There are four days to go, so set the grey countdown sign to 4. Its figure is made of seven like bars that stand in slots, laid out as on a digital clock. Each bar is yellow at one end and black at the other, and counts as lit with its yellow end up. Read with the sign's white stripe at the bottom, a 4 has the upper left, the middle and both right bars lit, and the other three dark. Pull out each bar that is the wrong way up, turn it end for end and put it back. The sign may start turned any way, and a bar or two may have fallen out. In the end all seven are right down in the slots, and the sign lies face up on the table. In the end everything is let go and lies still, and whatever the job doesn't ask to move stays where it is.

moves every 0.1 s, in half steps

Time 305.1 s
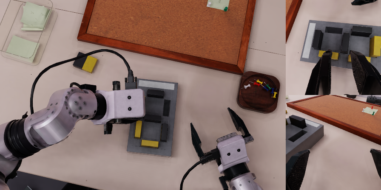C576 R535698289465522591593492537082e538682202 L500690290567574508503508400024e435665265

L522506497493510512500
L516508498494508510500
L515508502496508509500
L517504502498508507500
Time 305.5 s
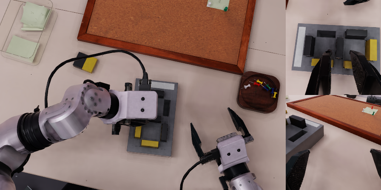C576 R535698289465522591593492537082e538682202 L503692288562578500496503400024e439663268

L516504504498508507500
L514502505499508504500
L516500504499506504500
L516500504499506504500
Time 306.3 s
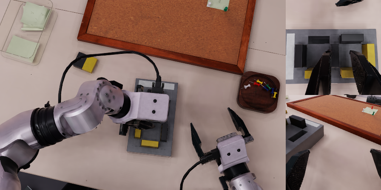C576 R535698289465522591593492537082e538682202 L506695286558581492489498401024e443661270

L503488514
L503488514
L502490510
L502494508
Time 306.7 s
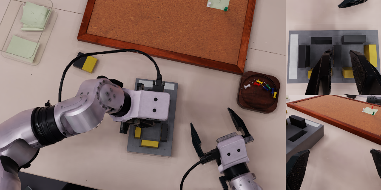C576 R535698289465522591593492537082e538682202 L507694287558581494489500401024e444661270

L501496506
L501498504
hold
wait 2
L500510500
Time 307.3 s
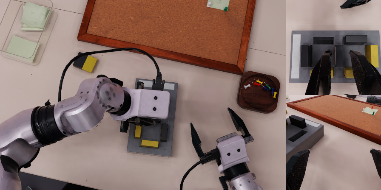C576 R535698289465522591593492537082e538682202 L507694288558581494490500401024e444661270

L500520500500502500500
L500522500
L498524499
L498524499
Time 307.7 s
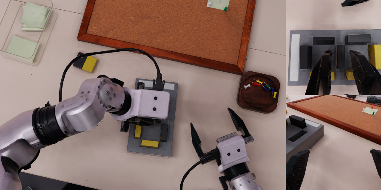C576 R535698289465522591593492537082e538682202 L507696288559581494489501401024e444662269

L497526497
L497524497
L497522497
L499518496
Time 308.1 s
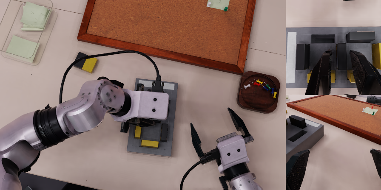C576 R535698289465522591593492537082e538682202 L507699288559581494489501401024e444663269

L499516496
L499512496500500502483
L497508497499500502483
L497506495499502502491
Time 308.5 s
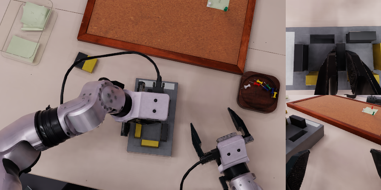C576 R535698289465522591593492537082e538682202 L507700288559581494489501401012e444663268

L497506497499500502495
L497506497500500502495
L497506497500500502495
L497506497
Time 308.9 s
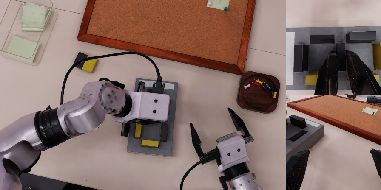C576 R535698289465522591593492537082e538682202 L507700288559581494489501401012e444663268

L497506497
L497506497
L498506499
L498506499
L498504499
L498504499
L498504499
L498504499
R498488499503492505460 L503494497
R493478498507482511460 L507482496
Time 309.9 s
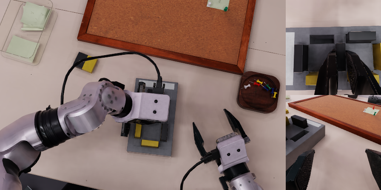C576 R534697289462521590591493540059e538682203 L507700288558581495489501401012e444663269

R492468494508478517460 L507468496
R492462494510476516478 L507454496
R489460490510476516490 L508446498
R487460491510476516500 L508442498
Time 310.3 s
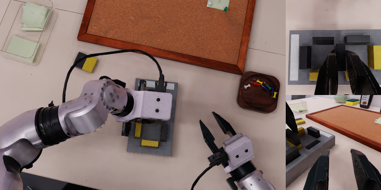C576 R532693287449513585586498551028e540681204 L507696288556582495489502401012e445661270

R487460489511478518500 L506442499497502497490
R487458489511478518500 L506442499
R485456487510476516500 L503438497497502480490
R485454487510476516500 L499436494496500466490
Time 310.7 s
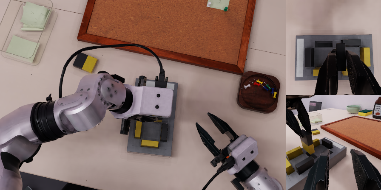C576 R528685285435502576576504565028e542680206 L507687287559580493489499401012e444658271

R484454485508476517500 L496430491495500454490
R482456486509478518500 L497426488496502450490
R482456486508476517500 L495424489498502449490
R480454484511476518500 L493424489498502449490
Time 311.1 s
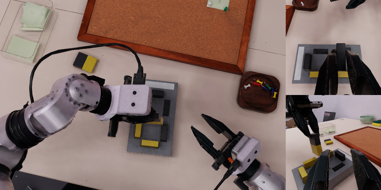C576 R524678282425492566565507575028e543680208 L505679285578562490490497401012e437663267

R480454484508476517500 L491424488498502449490
R480454484509476518500 L488426486498502449490
R477452483508476517500 L486428485500502451490
R475452481511476518500 L484428485500502451490
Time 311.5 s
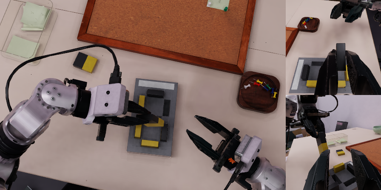C576 R521671280418481554554509584028e544679210 L502670283591539489490496401012e432669261

R473454482508474517500 L484430485500502451490
R471452482511474518500 L484432483498502451490
R471454482508474517500 L484434483498502451490
R471454482510474516500 L481436482498502451490
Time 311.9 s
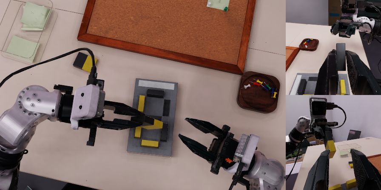C576 R516664277414471541540508591028e544679213 L499661280598513489489495401012e431675254

R471456482510474516500 L481438482500502451490
R469456483511474518500 L479440480500502451490
R469458483509474518500e505494519 L481442480498502451490
R470458485509474518500e505492521 L479446480499502453490
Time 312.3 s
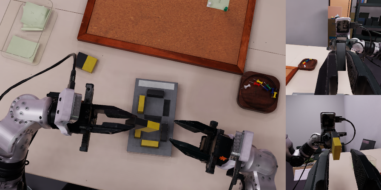C576 R511657274412461526525506597028e544679217 L496653278598486490489495401012e433680247

R468462487508474517500 L481450482499502453490
R467464492509474518500 L481452482499502453490
R478478495505482513500 L486466487500502467490
R489490498502492508500 L492480492502502483490
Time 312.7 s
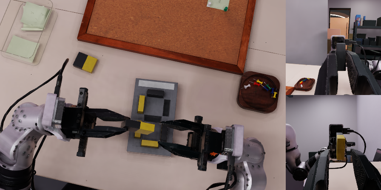C576 R506652273413453513513503599028e543679221 L493647276593465491489496401012e436683242

L497490495502502493490
L499492494
R500496500 L499492494
L499494494
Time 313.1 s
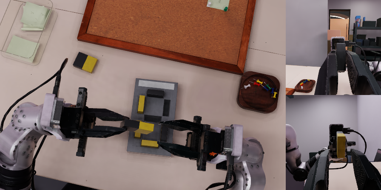C576 R506652273413452513512504599028e543679221 L493647276593464491488496401012e436683242

L499494494
L501496496
hold
hold
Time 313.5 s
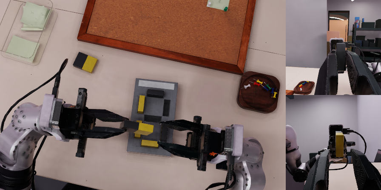C576 R506652273413451512512504599028e543679221 L493646276592463490488497401012e437683242

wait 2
R492498502
R484496504
R486498503
R486498503
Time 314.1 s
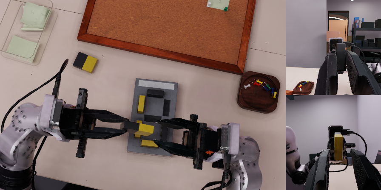C576 R504651273414451512512504599028e542679222 L493646275592463489487497401012e437683242

R486498501
R482496502
R482496502e507496502
R482496502e507494502
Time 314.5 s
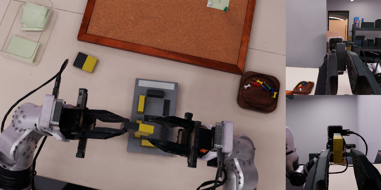C576 R501650274414451513512504599028e542679222 L493646275592463489487497401012e437683242

R487496499
R494496499500498500478
R498498499500500498478
R500500500500500498489
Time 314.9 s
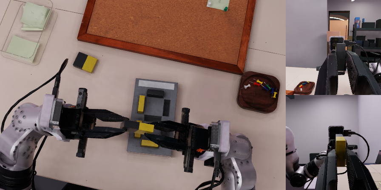C576 R500650274413451512512503599011e542679222 L493646276592462490488497401012e437683242

R500502502500500498495
R500502502498500499495
R500502502498500499495
hold
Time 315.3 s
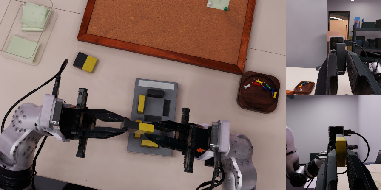C576 R500650274413452512512503599011e543679222 L493646276592462490488497401011e437683242

hold
hold
L500500500500502500518
L500500500500502500518
R508500500 L486500503500500500514
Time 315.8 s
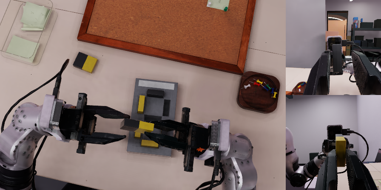C576 R500650274413452513512505599011e543679222 L493646275592462488486497401026e437683242

R517500496 L471502509
R519508502501502485490 L451502510
R518518508499502471490 L441504512
R511524510499502463490 L430508517504502491500
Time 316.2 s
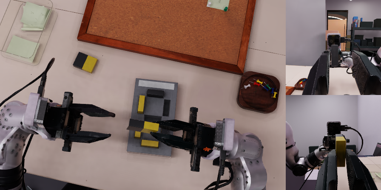C576 R503652275408463514513504599011e546676223 L486647276592463488486497401028e433682241

R505524511498502466490 L421514523510504481500
R502524510499502469490 L418518528513506476500
R501528512498500466490 L443512520510502483500
R501530514498500459490 L470504512504498493500e474488504
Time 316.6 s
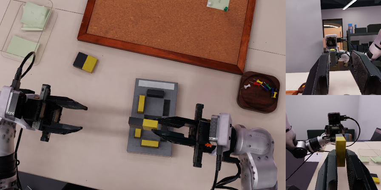C576 R503656277403483514514502599011e550672224 L475649279587454482482505402028e431682242

R504534516497502455490 L491498504e471488499
R504536516497502455490 L497498503
R502536516497502455490e524460513 L499498502
R501534514497502453490e520458516 L497500503
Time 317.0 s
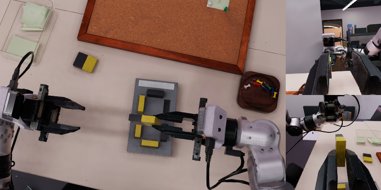C576 R503662279402510515515499599011e554665228 L474649279587454482482505402028e428680242

R503536512497502453490 L497500503
R501534512497502455490 L497498503e478488501
R504534516497502455490 Le476486502
R504534516497504453490
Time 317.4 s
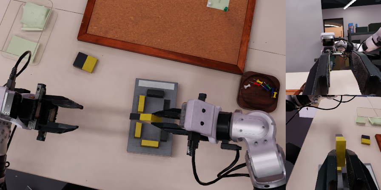C576 R503667281408537514514497599011e556659231 L474649279587454483483505402028e426679242

R506536515497504453490
R505536513497504453490
R508536515497504453490
R508534515497504453490
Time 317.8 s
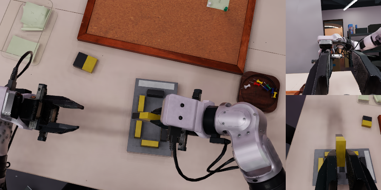C576 R503673283422561514514495599011e555654236 L474649279587454483483505402028e425679242

R510534514499504453490 Le482488502
R508534515499504453490 Le480486503
R507534513499504453490
R505534513497504453490
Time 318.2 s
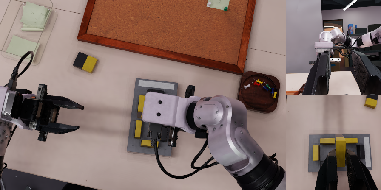C576 R503679285443581514512492599011e553649242 L474649279587454482483505402028e423677242

R507534511497504455490
R509530510499504461490
R510522508499504469490
R508516506500504482490
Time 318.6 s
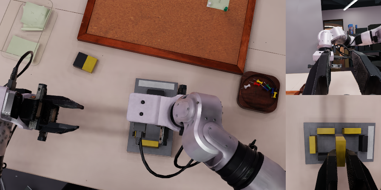C576 R504684285462592512511491599012e549646247 L474649279587454483483505402028e423677242

R504514507502502491490 Le486488503
R502512508 Le484488504
R500510508
R498504509
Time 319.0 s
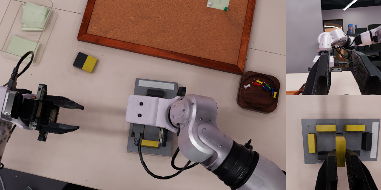C576 R505687285464593512511491599012e548647248 L474649279587454482483505402028e421676242

R498498509
R498494509
R500494508
R500494508
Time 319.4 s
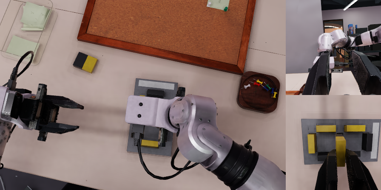C576 R505688285464593512511491599012e548647248 L474649279587454483483505402028e421676242

R500494508
R500494508
R499494506
R499496504
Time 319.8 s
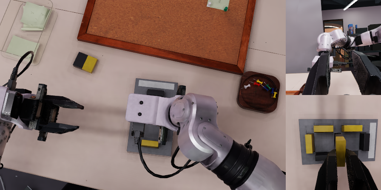C576 R505687286464592513511490599012e548647248 L474649279587454483483505402028e421676242

hold
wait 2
R502504500500502502490
R504508501
R502514501
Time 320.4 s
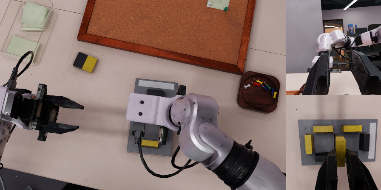C576 R505688286463592514512490599012e548648247 L474649279587454483483505402028e421676242

R500516502
R501520504
R499522502
R500520500
